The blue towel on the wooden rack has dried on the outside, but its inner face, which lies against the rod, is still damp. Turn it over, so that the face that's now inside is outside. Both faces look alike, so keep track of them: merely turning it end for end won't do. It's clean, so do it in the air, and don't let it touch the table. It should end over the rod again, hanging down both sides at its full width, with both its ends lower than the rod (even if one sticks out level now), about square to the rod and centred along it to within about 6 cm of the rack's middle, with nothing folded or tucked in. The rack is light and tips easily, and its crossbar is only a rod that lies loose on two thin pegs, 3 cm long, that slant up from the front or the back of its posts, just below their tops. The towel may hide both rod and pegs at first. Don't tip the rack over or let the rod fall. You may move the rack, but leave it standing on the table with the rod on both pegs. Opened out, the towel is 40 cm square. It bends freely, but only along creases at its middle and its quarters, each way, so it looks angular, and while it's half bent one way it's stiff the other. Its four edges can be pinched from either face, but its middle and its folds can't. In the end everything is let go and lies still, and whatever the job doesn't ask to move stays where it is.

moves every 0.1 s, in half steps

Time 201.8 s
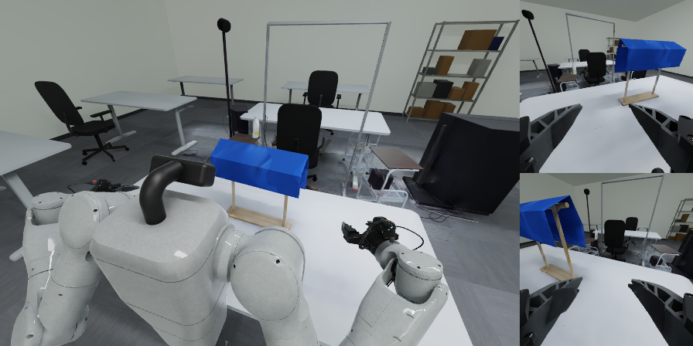C532 R581631378493530595600501507079e529644275 L385627419565526572574500433079e378641309

L507498507500502498500e497502506
L532490525503508490500e494508522
L564480548506514480500e488514541
L593472563507520472500e484516559
L616468567505526470500e481516573
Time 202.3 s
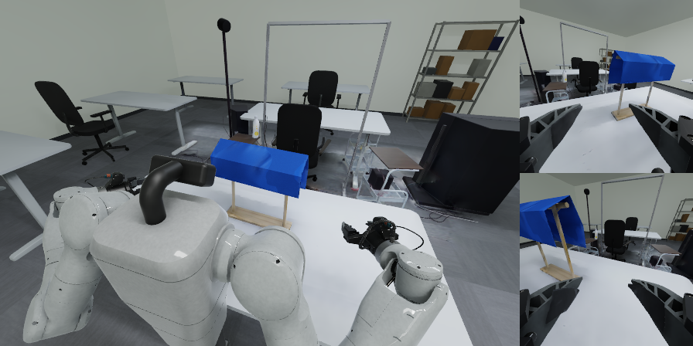C532 R581631378493530595600501507079e529644275 L399623429575512565566492425079e375643318

L632468567501530470500e480514585
L643470559496532474500e480510590
L644478548492532477500e480502589
L640486533490530483500e482496583
L624498524487526491500e485492575
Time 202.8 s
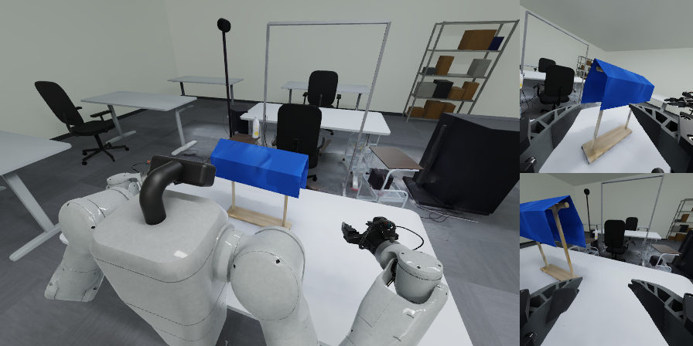C532 R581631378493530595600501507079e529644275 L434616442590498543542475412079e370644338

L603506514486520497500e486488563
L576510507488516499500e490490547
L546510502492510501500e495492528
L518506502e497496512
hold
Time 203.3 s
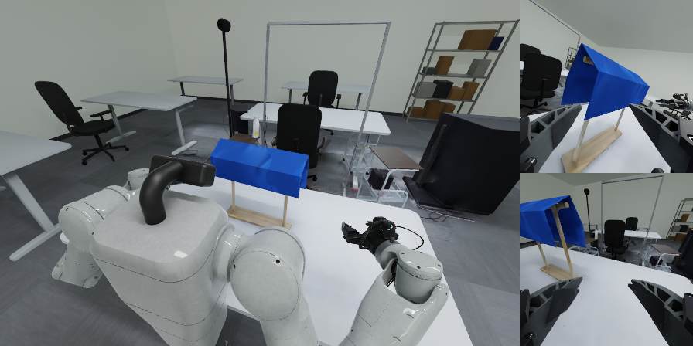C532 R581631378493530595600501507079e529644275 L447618443594500535533469411079e368643348

hold
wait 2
R489496511502496502500e502500502
R454484540509486507500e510500505
R413470574517476516500e517498510
R375462591520466522500e525498514
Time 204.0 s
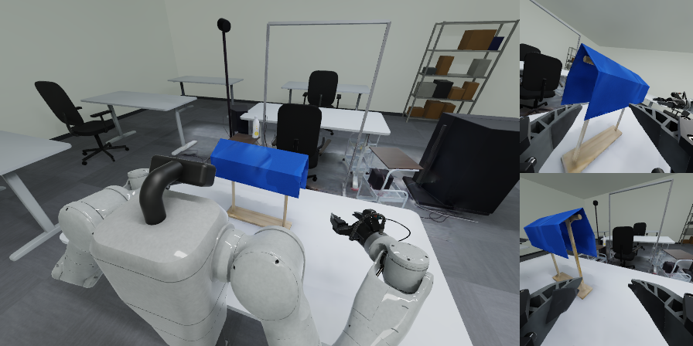C532 R569627388480520596598509519079e531644276 L447618443594500535533469411079e368643348

R355460587520462528500e529496517
R350462574515462532500e529496517
R362470557509466531500e527496517
R388478538506472527500e521496514
R428488519503482516500e513498509
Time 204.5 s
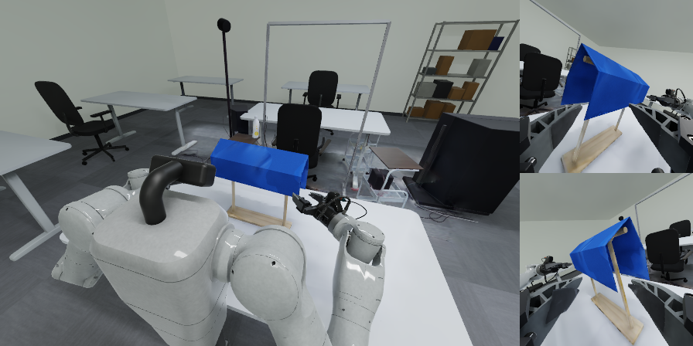C532 R537619403451501587583530547079e536643280 L447618443594500535533469411079e368643348

R471496507500494504500e506498505
R494496501
hold
hold
hold
R495498512 L512500503
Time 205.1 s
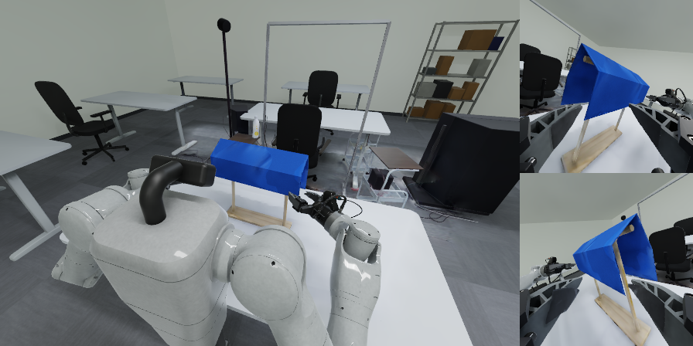C532 R535618404450500587582531548079e537643281 L448618444594500535533469411079e368643348

R488498521 L524498506
R482500522 L527496509
R484500523502498502500 L527498509
R484500523 L527498509
R486500525 L527500509
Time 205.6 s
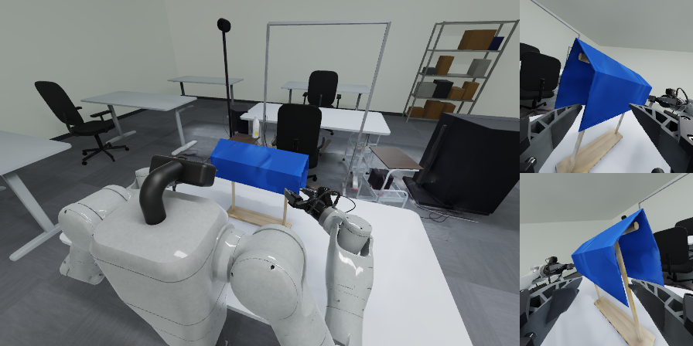C532 R531618409449500586582531548079e538645285 L455618445594501535533469411079e371644351

R483498527 L527500511
R486498523 L523500510
R486500521 L523498508
R486502523498500504500 L525500510498500498500
R484500523 L525500508
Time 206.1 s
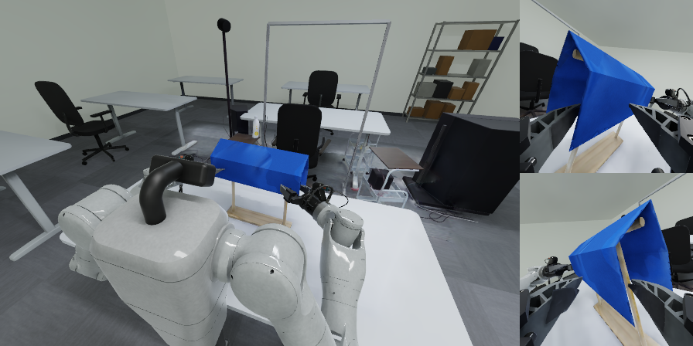C532 R528618415450500586582532548079e537646289 L461618447594500535533468411079e374646354

R488496503492500517500 L508498499485498493500
R491496485485502529500 L493496487471494487500
R494494477483504533494 L484494482467494485495
R494492475483502533494e475506484 L484492480467494485495
R494488475483502533495e482502482 L482488482467494485495e505506470
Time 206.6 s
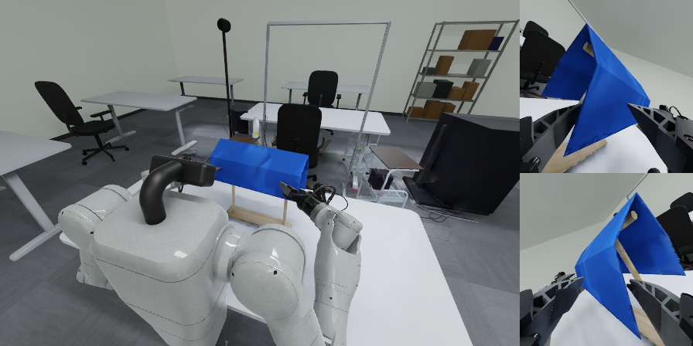C532 R526616411451499587570558541074e531649289 L459617444592499538531441425074e381650349

R494492475481504530500 L482484480467494485500e499502472
R497494486490502517500 L487498489482496494500
R499490486492502517500e495498486 L489492489485496493500
R498486480485502527500e494496481 L485486485475496488500e504504480
R497496484488502517500 L487484489483496490500e479492484
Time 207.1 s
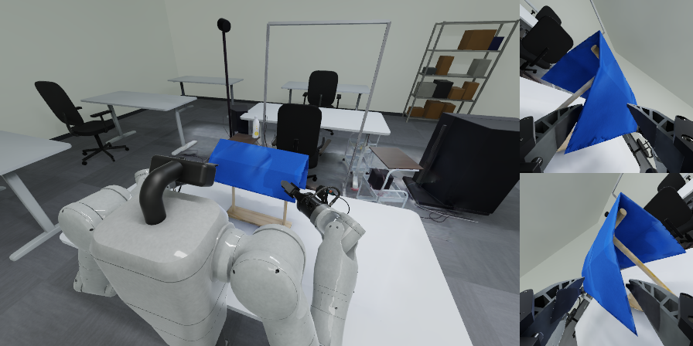C532 R525613406452500588557576531072e528649287 L456614440591499541526424441072e381650344

R501492484490502519489 L485492493481496492489
R502488480485502529489e511484467 L481488488473496487489
R503492486490502519494e528474458 L485490493483496490494e463482485
R501498486486502517491 L483490492481494490491e439468482
R502488482483504527492 L481490486471496489492
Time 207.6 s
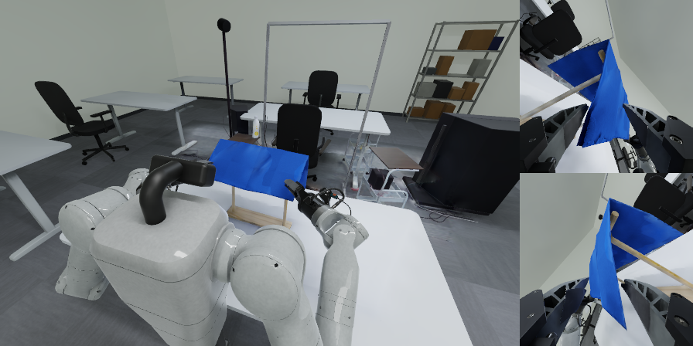C532 R525610402454499589539590521056e531646280 L452611437590499544519411460056e373646340

R502484480483504531488e541454446 L479484486469496487488
R502484480483502531491e546446442 L479478490469494485491e449462483
R500490482479500528487 L481476490467494485487e449462483
R501484484481502530491 L483480490469494485491
R501478486483504531488 L484474495469494483488
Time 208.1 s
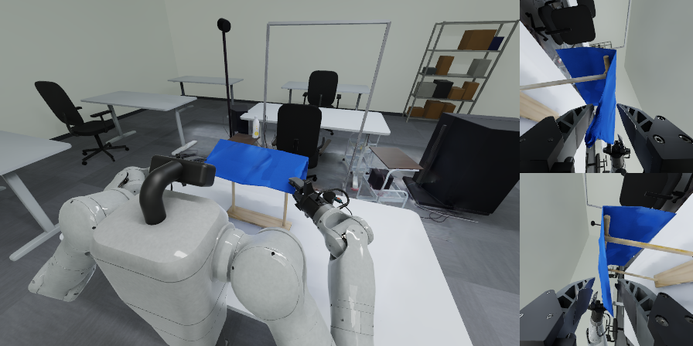C532 R526604398456499590510599506036e539637271 L448605434587499549505401489036e363639337

R503478488483504531492 L486472495469494483492
R501484492491502515480 L490478495485496493480
R500492496496500502483 L494486495498498500483
R500496498498500500477 L496492500500498500477
R500500498500500500485 L498498502500500500484
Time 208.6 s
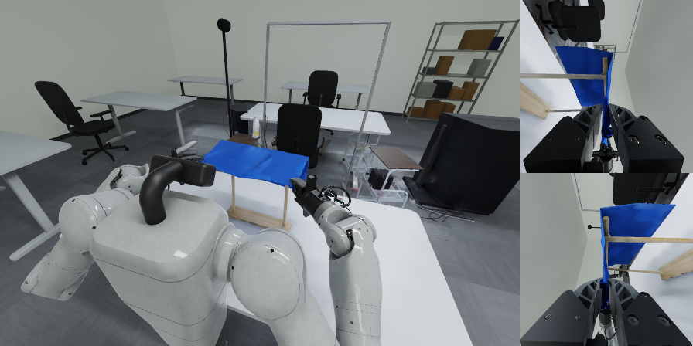C532 R526600397457500590500600500009e541634269 L446601433586500550500400499009e361637336

R500502500500500500491 L498500502500500500491
R500502500500500500492 L498500502500498500491
R500500500500500500492 L498498502500498500492
hold
hold
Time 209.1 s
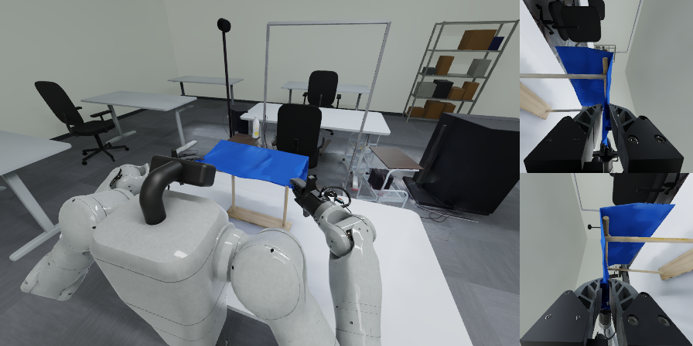C532 R526600397457500590500600500009e541634268 L446601433586500550500400499009e361637336

hold
hold
hold
hold
hold
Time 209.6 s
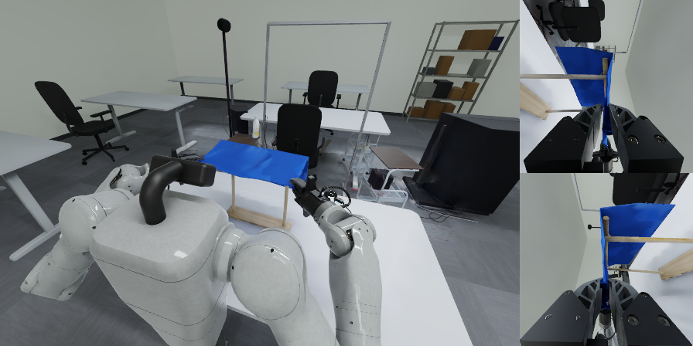C532 R526600397457500590500600500009e542633269 L446601433586500551500400499009e361637337

R502472500 L500470502
R502442502 L500440504
R507420513 L505420513
R510414521 L508416521
R519420538 L515422538
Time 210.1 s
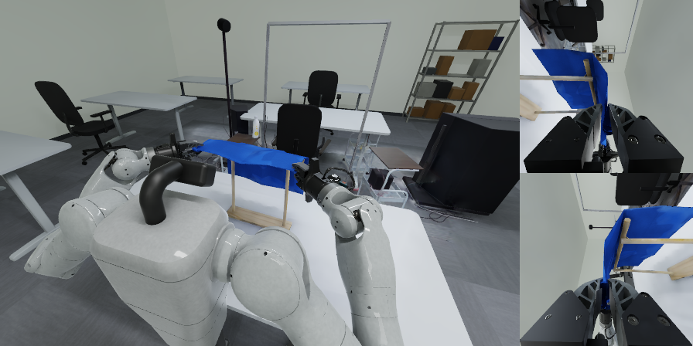C532 R527585400456500590499600500009e553627275 L448585436586500551500400500009e356630349

R523426552 L519432552
R528438563504500496492 L526442563504500498492e496456590
R530442569508500497492 L530450567506500497492e510466585
R530444567508500497492 L530446565508500497492
R526440563509500495492 L528442561510500497492
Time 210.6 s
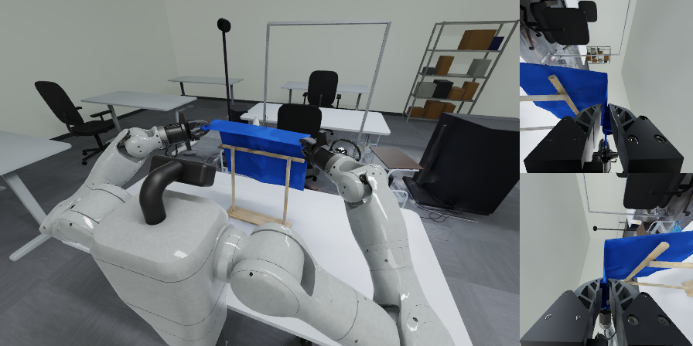C532 R534571416456497590501600504009e568615291 L454570452586495551497400495009e355619370

R520418548513500493492 L522426546513500495492e535486574
R515404536515500491492 L517412534513500495492e553502573
R510386519521498492492e513486576 L511388515519502492492
R503378508523498490492e505494581 L504380504523500490492
R500372504523498492492 L502382500519500492492e549484559
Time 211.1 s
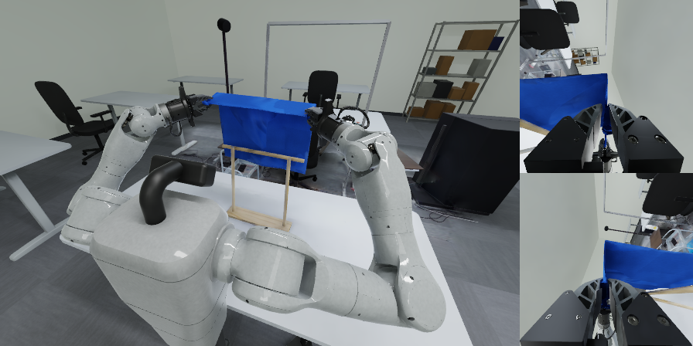C532 R537547423455488589508598518009e572609309 L457545459585484550492402481009e364614386

R500372500519498494492 L502384500515500493492e558480564
R494384483510500497492e497476578 L496388484511500495492
R485394468e491482579 L487400469
R478416456506498503492 L482428458e527478529
R477440450 L480454454e532498523
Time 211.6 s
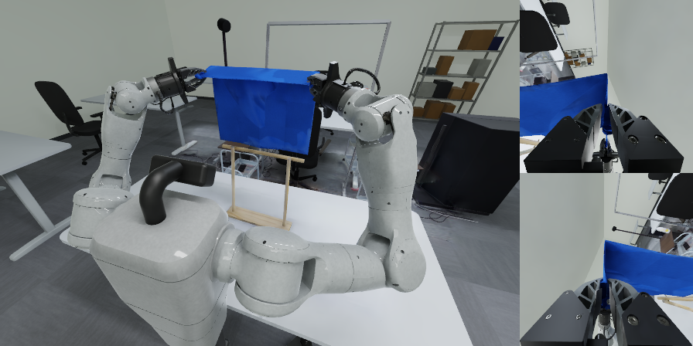C532 R535524417455484588510597522009e572604324 L454523453584480550491403477009e373607397

R480460456e486506545 L484464456
R482466460e486504543 L485468462
R485470466 L489476469e527498517
R487472471 L488478473e540502522
R492482483e490498525 L494482481
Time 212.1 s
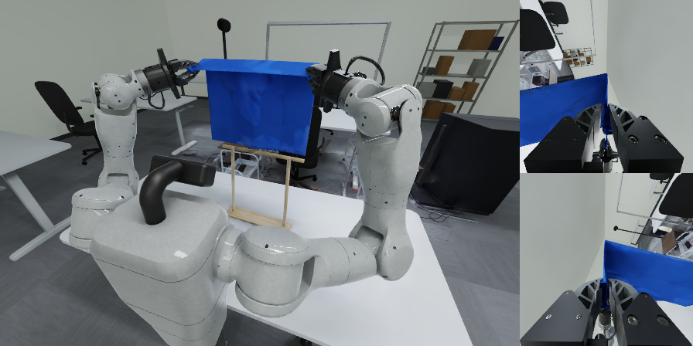C532 R532518410455484588510597523009e570604331 L451517445584479550490403476009e379607400

R495490491e490502523 L497492492
R496494498
R498496498
hold
hold
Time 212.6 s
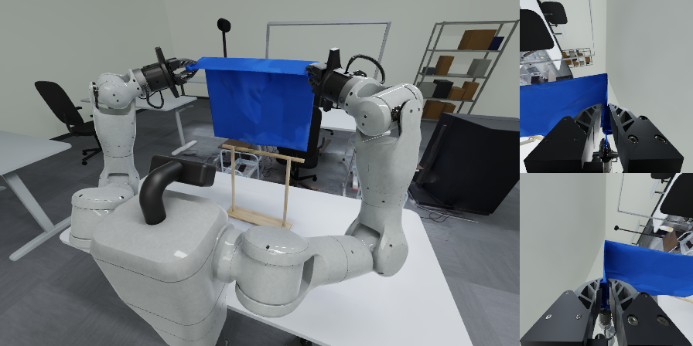C532 R532517409455483588510597524009e569604333 L451517445584479550490404476009e379607401

hold
hold
hold
hold
hold
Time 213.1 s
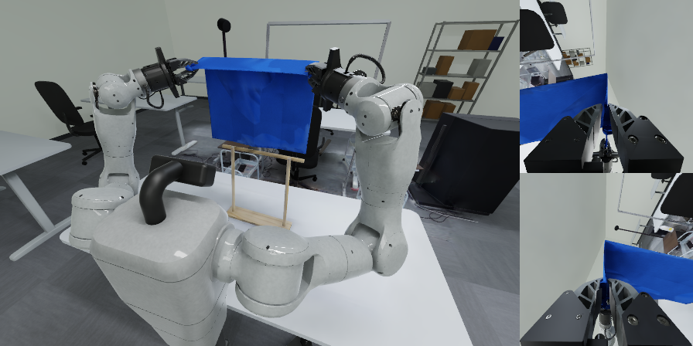C532 R532517409455483588510597524009e569604333 L451517445584479550490404476009e379607401

hold
hold
hold
hold
hold
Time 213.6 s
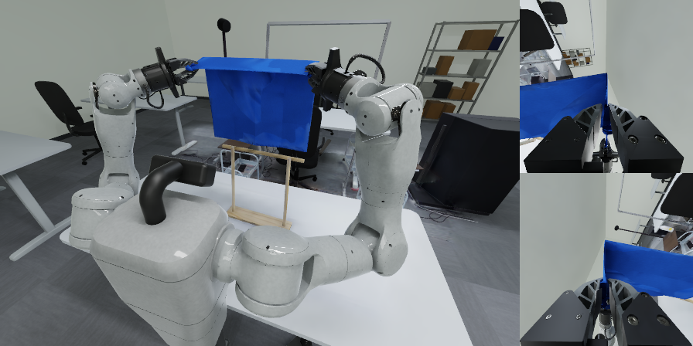C532 R532517409455483588510597524009e569604333 L451517445584479550490404476009e379607401

hold
hold
hold
hold
hold
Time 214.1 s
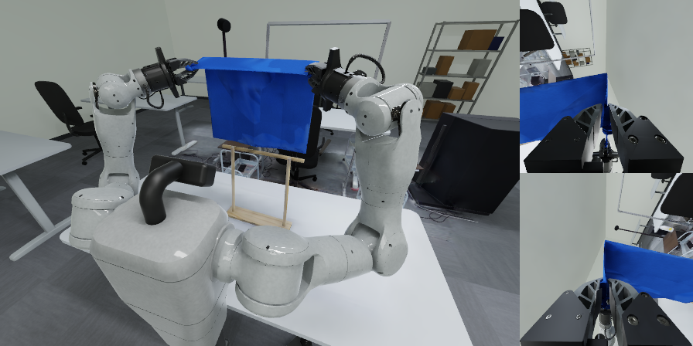C532 R531517409455483588510597524009e569604333 L451517444584479550490404476009e379607401

hold
hold
hold
hold
hold
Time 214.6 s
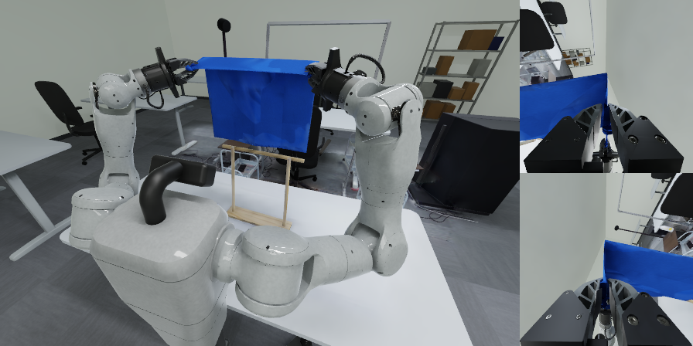C532 R531517409455483588510597524009e569604333 L451517444584479550490404476009e379607401

hold
hold
hold
hold
hold
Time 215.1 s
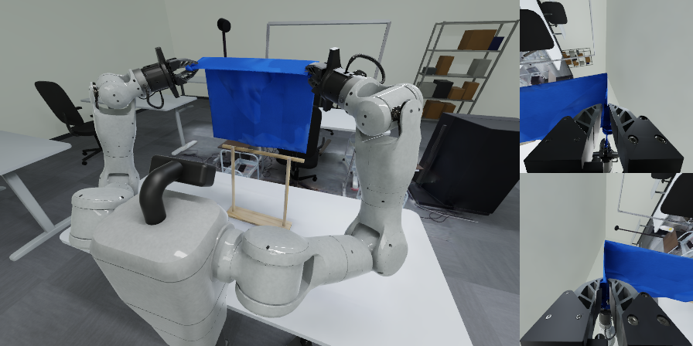C532 R531517409455483588510597524009e569604333 L451517444584479550490404476009e379607401

hold
hold
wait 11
R495506489 L497504494498502500492
R490512481498502500492 L493510487
R488516479e484518523 L492514483498502502492e528518507
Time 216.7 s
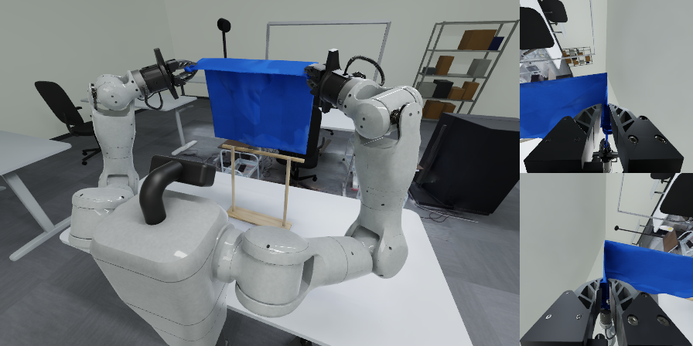C532 R530518406456484588510597523009e569605333 L450518443585480549490403477009e379608400

R488518479496502500492e479520532 L492516481e533518509
R486512477 L490508481498502500492
R488512479500502502492 L490510483
R491520485496502502492 L493518487496500502492
R493528489e487520511 L495526489e512518497
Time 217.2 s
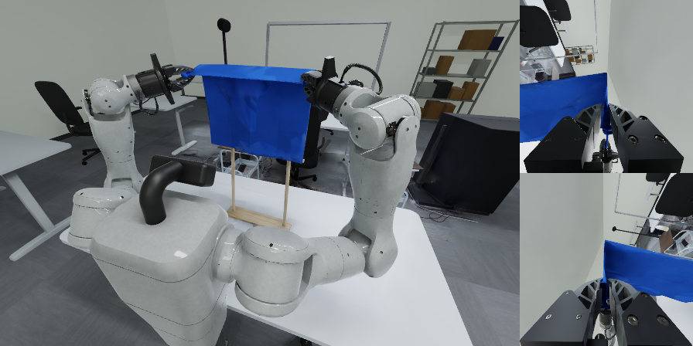C532 R528522401457485589509597521009e566609336 L448522439586482548491403479009e382612400

R495530491494500501492e485524511 L495528489496500502492e514522497
R495528491496498504492 L495526489494502501492
R495528491496500502492 L495526489494500501492
R495532491494500501492 L495528491496500502492
R495530491494500503492 L495528489496500504492
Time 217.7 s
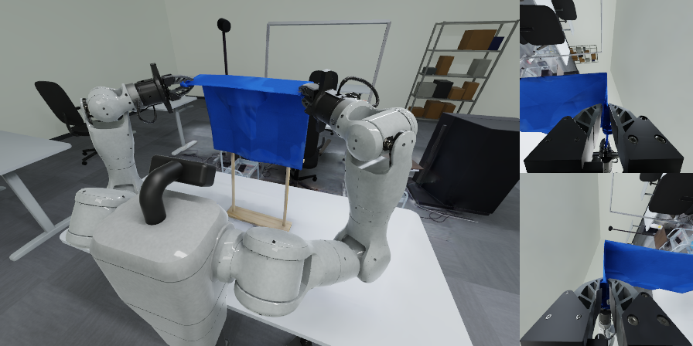C532 R526529399458488590508598517009e564615336 L447529437586485549492402484009e383617398

R498530496494500503492 L497530494494500503492
R498532500 L498530498
R500534502496498502492 L500530500496500502492
R500534502494498501492 L500530500496500502492
R500534500494500503492 L498530500496500502492
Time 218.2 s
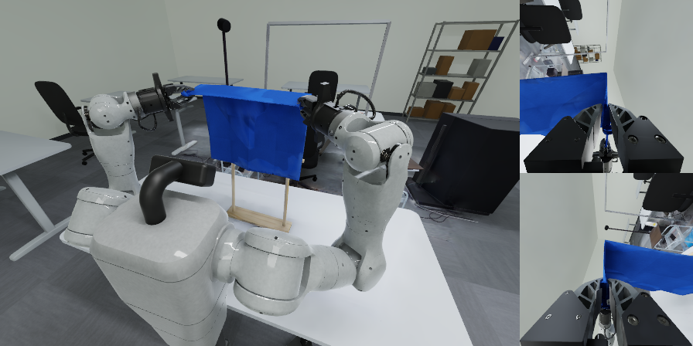C532 R526536398457491590506599513009e561620333 L447537436586488549494401487009e383622395

R500532500 L498532500494500503492
R500532502496500502492 L500530500494500503492
R500530502494500501492 L500528500
R500530500494500501492 L500528500496500502492e488518481
R500532500496500504492 L500530500e486516479
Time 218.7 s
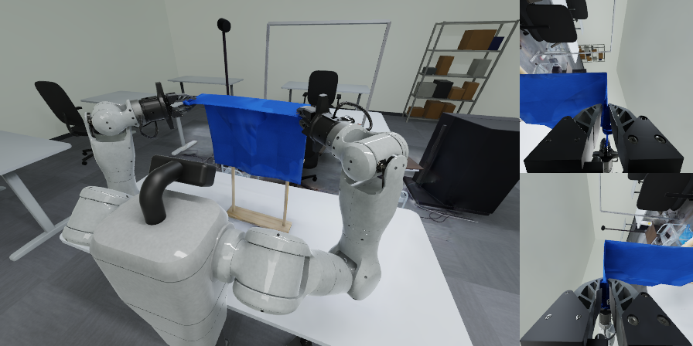C532 R526544398458494590504600509009e559625331 L447544436587492549496400491009e382626391

R500534502496500504492e494524473 L500532502496498502492
R500534504494500501492e497520470 L500532502494500501492
R502534502494500499492 L500530500494500503492
R502532500496500500492 L500530500
R500534502496500502492 L500530500496500502492
